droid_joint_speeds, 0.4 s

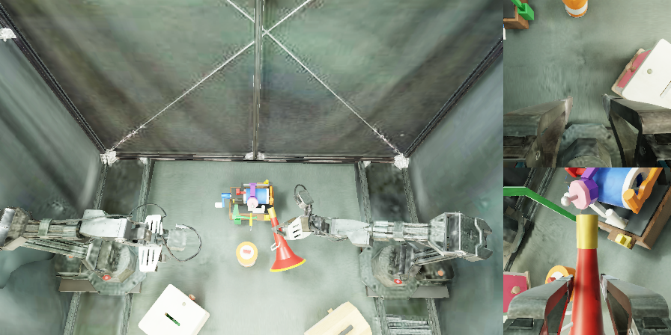R joints -15 -12 47 -9 6 62, 102 -75 151, 20 73 -65, 46 -66 -60, 28. L joints -1 -41 36 1 76 -2, 1 254 237, 0 -30 -95, -100 -1 0, 32. Camera -229 12 1245, 45 0 -89, 2 -100 1

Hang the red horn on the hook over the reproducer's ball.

[0.01, 0.15, 0.13, -0.10, -0.71, 0.67, 1.00, 0.00, 0.00, 0.00, 0.00, 0.00, 0.00, 0.38]
